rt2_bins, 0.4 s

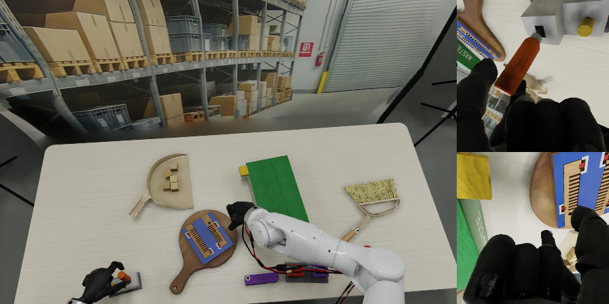R 473 24 113, -14 68 -72, -94 13 31, 39, tips 7 -113 206, 12 -163 200, -3 -123 128, 10 -123 116, 29 -121 107. L 309 399 129, 22 -81 -54, 94 32 -9, 37, tips -9 121 223, -7 165 205, -14 122 126, 0 125 114, 14 123 106. Camera 61 51 1369, 49 -2 -87, -7 -100 -1

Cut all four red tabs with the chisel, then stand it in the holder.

0 128 128 128 128 128 128 154 128 128 128 128 128 128 128 128 128 128 128 128 128 128 128 128 128 119 128 128 128 142 128 128 128 128 128 128 128 128 128 128 128 128 128 128 128
